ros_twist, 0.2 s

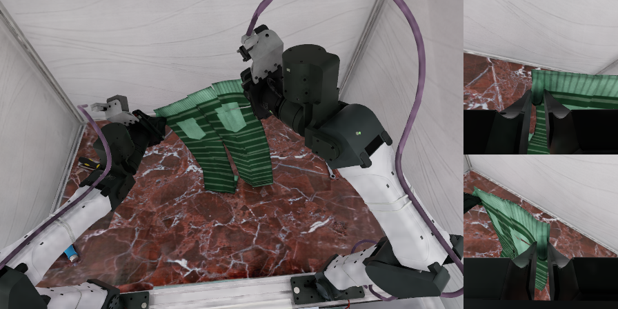R 332 -103 483, 88 42 -23, 47 -86 22, 12. L 425 136 316, 98 -21 -5, -16 -86 48, 12. Camera -89 -33 854, 57 -4 -82, -9 -100 -1

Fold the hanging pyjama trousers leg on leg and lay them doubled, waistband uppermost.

right_twist: {linear: {x: 0.000, y: 0.000, z: 0.000}, angular: {x: 0.00, y: 0.00, z: 0.00}}
right_gripper: {position: 0.000}
left_twist: {linear: {x: 0.000, y: 0.000, z: 0.000}, angular: {x: 0.00, y: 0.00, z: 0.00}}
left_gripper: {position: 0.000}
